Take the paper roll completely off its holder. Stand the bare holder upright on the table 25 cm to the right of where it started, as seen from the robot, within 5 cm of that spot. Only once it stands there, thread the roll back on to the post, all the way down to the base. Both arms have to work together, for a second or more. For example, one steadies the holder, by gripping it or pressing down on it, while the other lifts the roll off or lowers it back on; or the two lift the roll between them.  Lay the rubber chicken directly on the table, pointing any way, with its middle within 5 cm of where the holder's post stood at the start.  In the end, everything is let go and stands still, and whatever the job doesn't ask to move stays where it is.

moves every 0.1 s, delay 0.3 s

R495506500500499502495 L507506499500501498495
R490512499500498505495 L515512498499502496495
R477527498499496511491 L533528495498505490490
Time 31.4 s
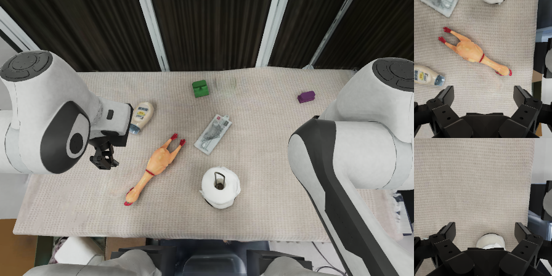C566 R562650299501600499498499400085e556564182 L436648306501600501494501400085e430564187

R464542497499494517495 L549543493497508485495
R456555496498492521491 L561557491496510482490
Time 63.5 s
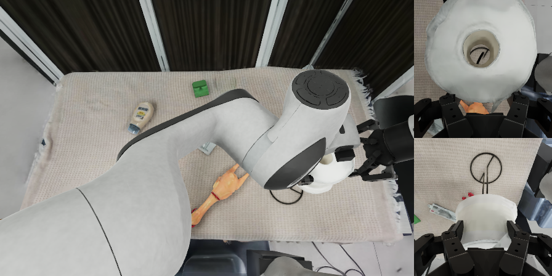C566 R580645296450586499503501400063e567562189 L553647294523597499504498400063e444557227

R492523493 L512518499502500496500
R494532494 L514527499502501495500
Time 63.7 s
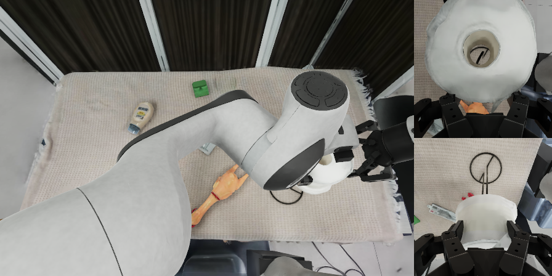C566 R580646296450586499503501400063e567562189 L553648293523597499504498400063e444557227

R496540495 L515536500501501494500
R498554495 L517550501501501491500
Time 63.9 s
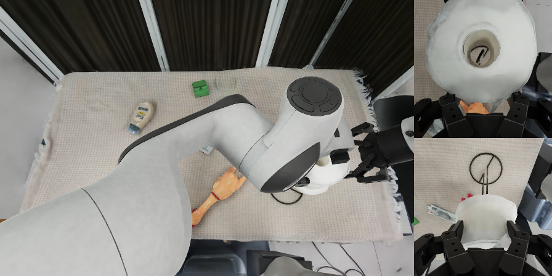C566 R579649296450587499503501400063e567562189 L552651293523597500505499400063e444557227

R499565496497498501500 L518561501500502490500
R499572497497498501500 L518568502500502489500
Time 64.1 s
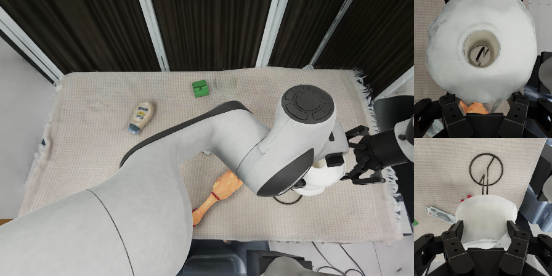C566 R578653295450587500503502400063e567562189 L551655293523597501505500400063e445557227

R499576499496498501500 L518571503500502489500
R499576500496499502500 L518571504501501489500
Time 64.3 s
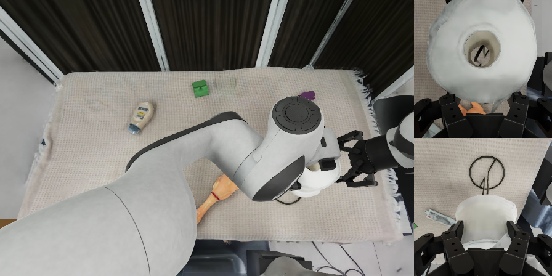C566 R578660295451587501503503400063e568561190 L551662293526597501506500400063e446557229

R500576500496499501500 L518570504501501489500
R501575499496499501500 L519568503501501489500
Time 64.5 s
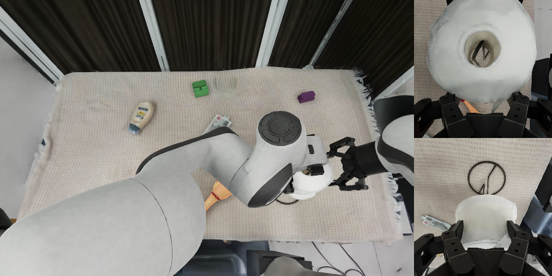C566 R578670295451587501503503400063e569560195 L552672293530595501505499400063e449558233

R502573499496498500500 L519566503501502490500
R503563500495498500500 L520554504501502492500
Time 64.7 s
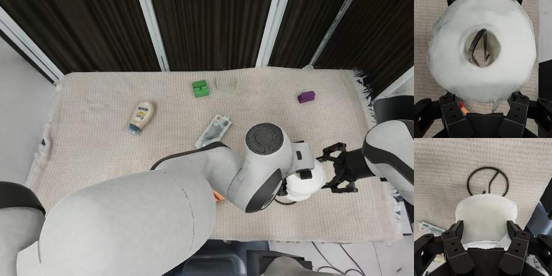C566 R578680295450587502503504400063e570558203 L552683293535594501506499400063e454560238

R505553500495498499500 L521544504500502493500
R507537502496498498500 L523528505499501494500
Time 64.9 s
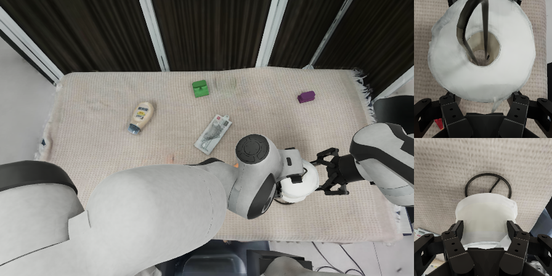C566 R577691296449586502503504400063e571557214 L552694294539592502506500400063e459563245

R508524504497498499500 L524515507499501495500
R506513505 L523505508499500495500
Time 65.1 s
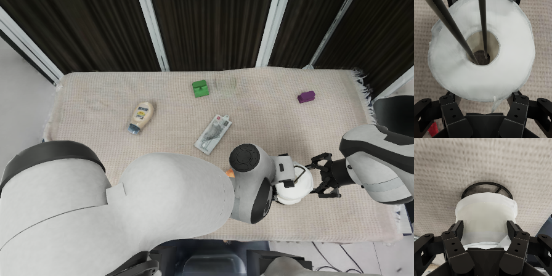C566 R577700295449586501503503400063e570557225 L551703293541591503505501400063e462567252

R503506504 L520501506500501496500
R502504503 L518500505500501496500
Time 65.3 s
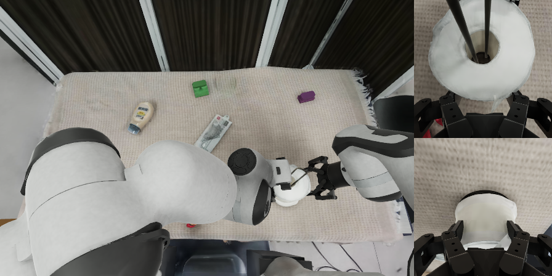C566 R577706294450587500503502400063e568558234 L551708293542591502505500400063e464570257

R502503503 L517500505500501497500
R502503503 L517500504500500497500
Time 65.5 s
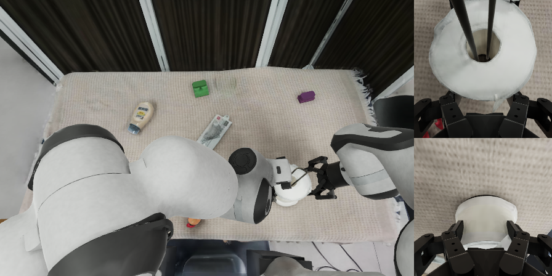C566 R578707295450587500504502400063e567558237 L552709294542591502505500400063e464571259

R502503503 L517500504499500497500
R501503502 L517500504499501497500
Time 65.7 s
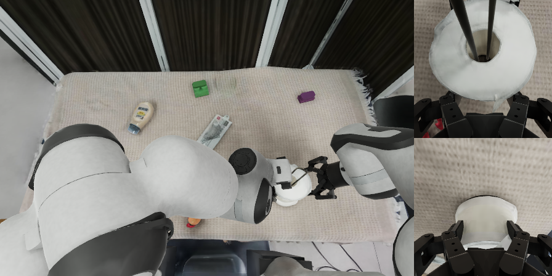C566 R578707295450587500504502400063e567558237 L552709294542590502505500400063e464571259

R500502501 L515500503500501497500
R500502501 L514500503
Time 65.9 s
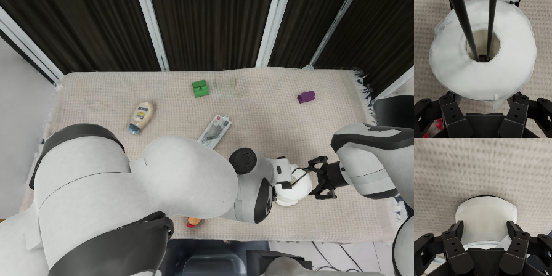C566 R578707295450587500504502400063e567558237 L553709294543590502505500400063e464571259

R499502501 L514500502
R499502501 L514500502
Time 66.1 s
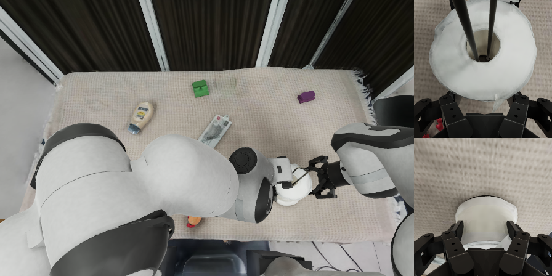C566 R579708295451587500504502400063e567559238 L553709294543590502505500400063e464572260

R503501501 L510499502
R508501501 L505499502
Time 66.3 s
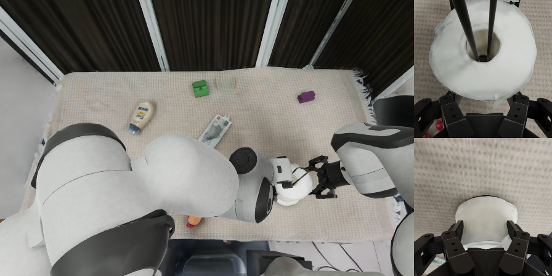C566 R579708295451587500504502400063e567559238 L553709294543590502505500400063e464572260

R518497501498499501507 L495494501499501497507
R528492502498499501507 L485490501499501498507
